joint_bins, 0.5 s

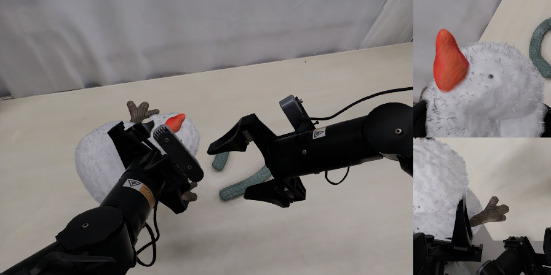R joints 23 73 -58 50 54 34, 240 -55 301, 21 75 -62, -45 -50 -75, 100. L joints -57 77 -53 63 34 -30, 306 53 290, 81 -29 -50, -58 -49 -65, 79. Camera 25 24 746, 53 -8 -84, -15 -99 0

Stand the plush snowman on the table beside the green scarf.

132 152 108 146 140 140 255 123 94 169 145 114 114 98
